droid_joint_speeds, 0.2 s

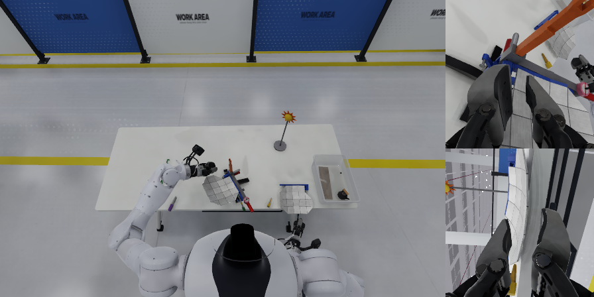R joints -88 -50 28 -78 15 -42 -80, 307 -350 9, 92 -39 -1, -7 -13 -99, 27. L joints 46 -45 -53 -92 2 -17 -47, 499 102 253, 36 -84 -41, -65 -54 53, 13. Camera -94 26 1335, 55 3 -84, 2 -100 -3

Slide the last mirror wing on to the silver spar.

[-0.14, -0.09, 0.26, 0.04, -0.05, 0.01, 0.19, 0.78, 0.00, 0.00, 0.00, 0.00, 0.00, -0.01, 0.00, 0.89]
